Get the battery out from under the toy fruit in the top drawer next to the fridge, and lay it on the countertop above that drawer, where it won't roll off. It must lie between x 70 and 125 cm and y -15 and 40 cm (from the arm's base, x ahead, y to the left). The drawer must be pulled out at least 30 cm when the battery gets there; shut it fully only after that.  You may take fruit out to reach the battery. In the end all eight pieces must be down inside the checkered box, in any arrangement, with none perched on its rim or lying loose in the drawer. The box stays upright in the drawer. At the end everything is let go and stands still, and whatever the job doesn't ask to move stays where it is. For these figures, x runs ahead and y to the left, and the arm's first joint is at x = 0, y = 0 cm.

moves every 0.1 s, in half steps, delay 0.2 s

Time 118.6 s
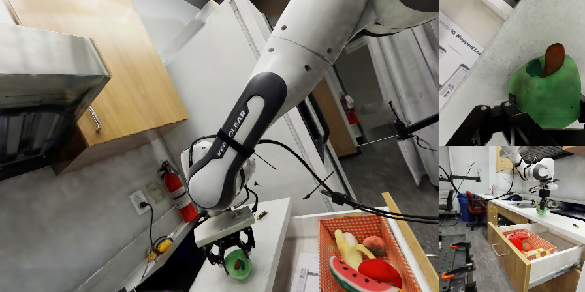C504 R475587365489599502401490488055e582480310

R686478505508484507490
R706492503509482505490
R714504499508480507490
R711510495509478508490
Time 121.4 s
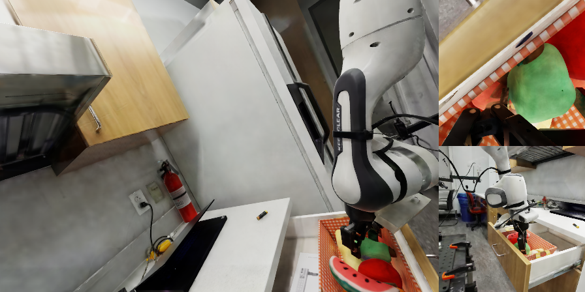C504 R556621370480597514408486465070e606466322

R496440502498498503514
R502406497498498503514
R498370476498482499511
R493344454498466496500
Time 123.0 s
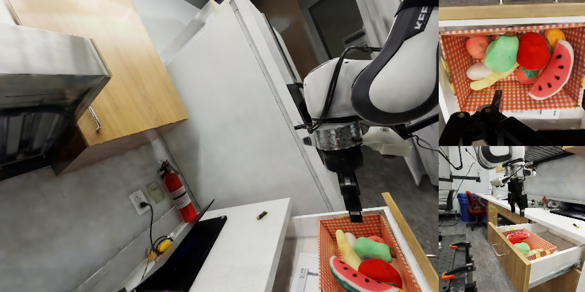C504 R553581355487599508446499416084e638450293

R502488501
R501488503
R501488503
R501488503
R501488503
R501488503
R498486503
R497488505
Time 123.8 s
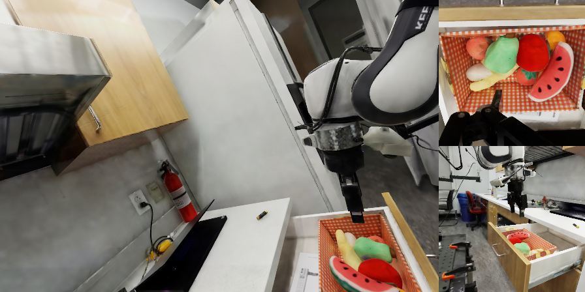C504 R553581354488599507447499415084e639450293

R497490505
R498494503
R498496503
R498496503
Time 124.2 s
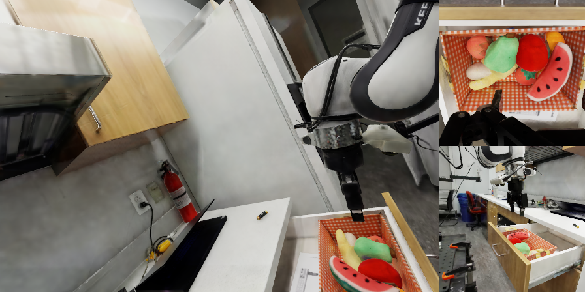C504 R553580354488599507448499414084e639450293

R497496505
R497496505
R499496506
R500498504
R500498504
R500498504
R500498504
R500498504
R510502499499500497460
R521506492498500496460
R549518473496500491460
R575528457494500487460
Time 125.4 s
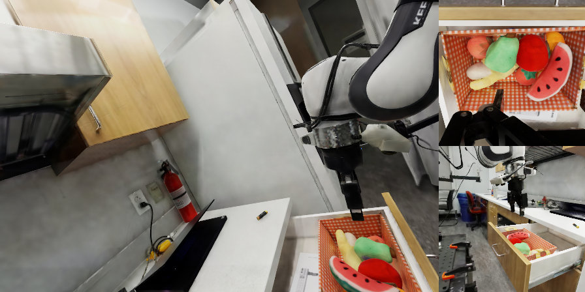C504 R554580354489599506448500414071e640450292

R609540435491500480460
R631548418487502478460
R643552411488504477460
R645554408488504477467
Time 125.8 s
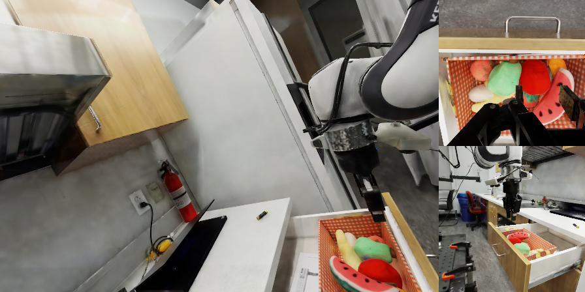C504 R569587346501600500450500414028e643450290

R619570423493504481477
R592586437497504486487
R553610462501504494500
R523630481506504501500
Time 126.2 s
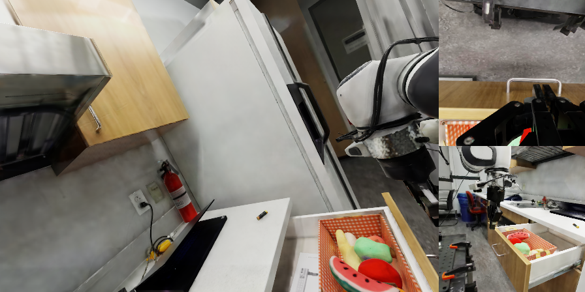C504 R586595336511599495450501413000e645450289

R506636494506504501500
R500638500504504500500
R496624502
R493610503
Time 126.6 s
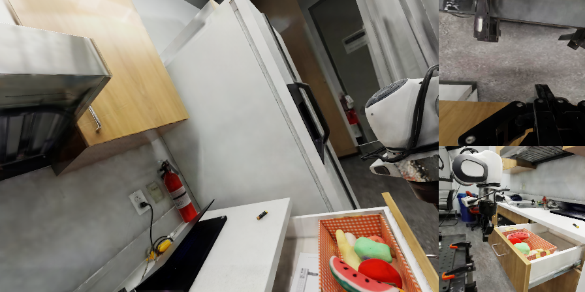C504 R588610334510599498450503413000e634451296

R490588508
R488574509
R489552507
R490534505
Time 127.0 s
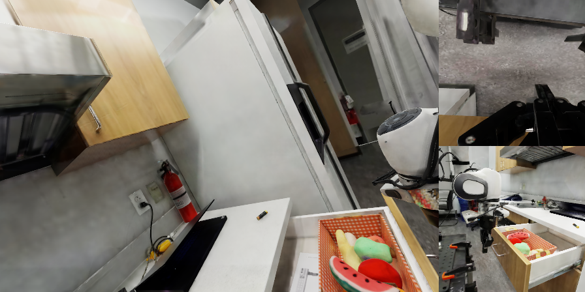C504 R589623334511599497450503413000e618455306

R482520510506506506500
R473510514508504510500
R463506519510504515500
R458504523511504516500
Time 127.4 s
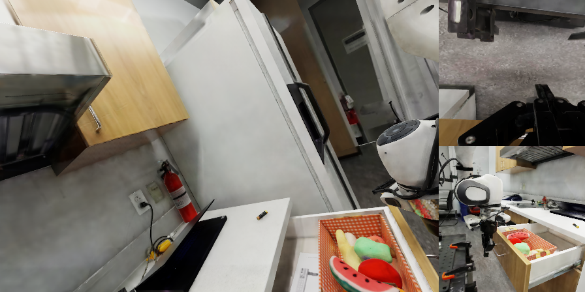C504 R587626335510599498450504413000e613458310

R456506527511504513500
R455508529508504510500
R455510529506504509500
R451512531506506509500
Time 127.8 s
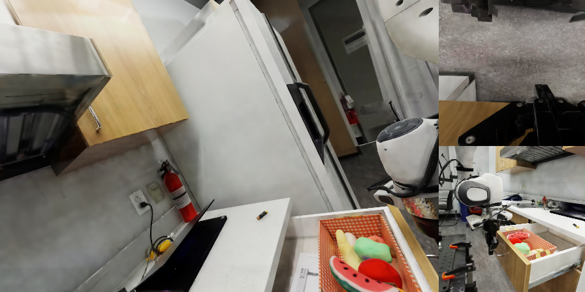C504 R581625338504600502450504413000e612459310

R432510543505506510500
R415508551507504511500
R392508566507504511500
R374508576507504511500
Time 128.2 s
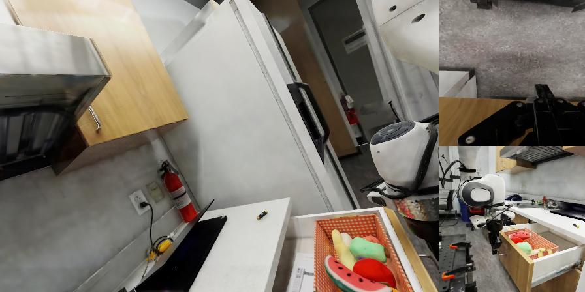C504 R577625341503600503450504413000e610460311

R354508589505506510500
R340508597507506511500
R330508603506506513500
R325510604506506513500
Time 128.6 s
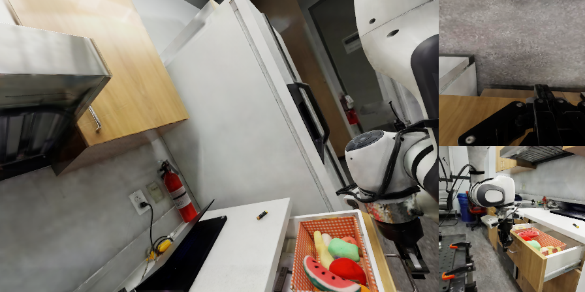C504 R562625350500600505450505413000e605463315

R327512603507506516500
R329514600509504520500
R336516597512504523500
R340518595513504524500
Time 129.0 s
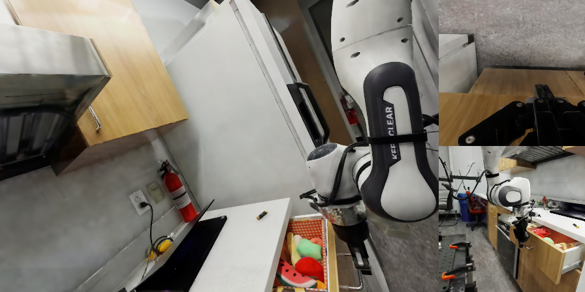C504 R541625363495600509449505414000e599469320

R360518581513504524500
R376518570512504523500
R405518552507504519500
R428516538506504513500
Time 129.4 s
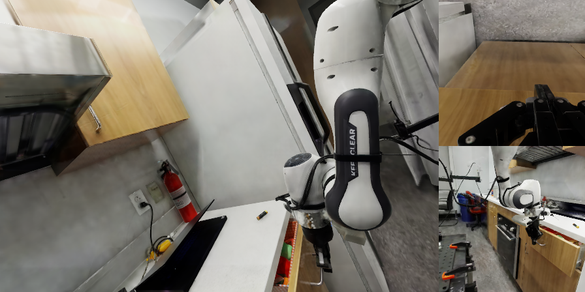C504 R522625375486598514449505414000e593477324

R443516529504504509500
R450514521502504508500
R454514519500504507500
R454512519501504505500
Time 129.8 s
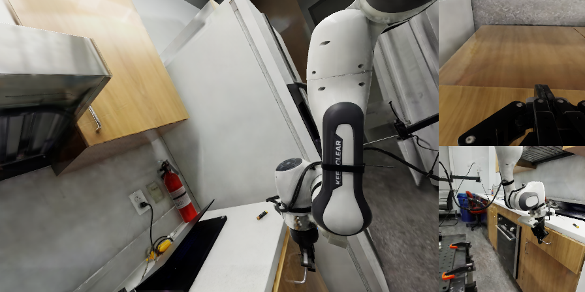C504 R517626379484597516449505414000e591480326

R454512519
R455512517
R461512514
R466512510
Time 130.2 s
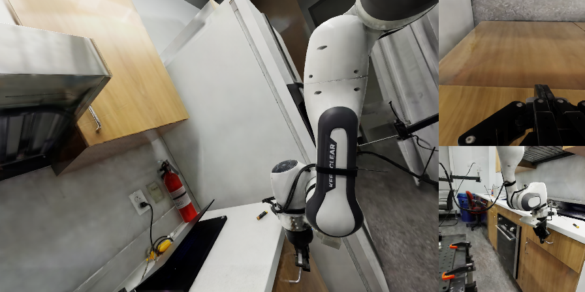C504 R514626381483597516449505414000e590482327

R473512507
R477512503
R478512501
R480510502
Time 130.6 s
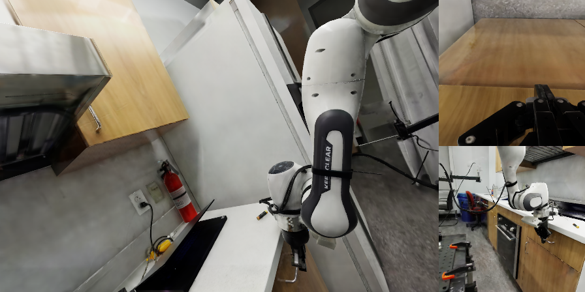C504 R512626382483597516449505414000e589483327

R480510502
R480510502
R480510502
R480510502
R481510500
R483508501
R487504502
